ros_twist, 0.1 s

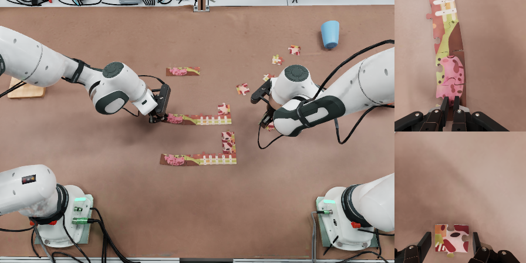R 348 -281 22, 0 -2 -100, 71 -70 1, 63. L 369 166 16, -5 -36 -93, -98 18 -1, 12. Camera -87 6 1038, 35 2 -94, 1 -100 -2

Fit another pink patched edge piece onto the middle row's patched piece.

right_twist: {linear: {x: 0.000, y: 0.000, z: 0.000}, angular: {x: 0.00, y: 0.00, z: 0.00}}
right_gripper: {position: 0.063}
left_twist: {linear: {x: 0.000, y: 0.000, z: 0.000}, angular: {x: 0.00, y: 0.00, z: 0.00}}
left_gripper: {position: 0.012}
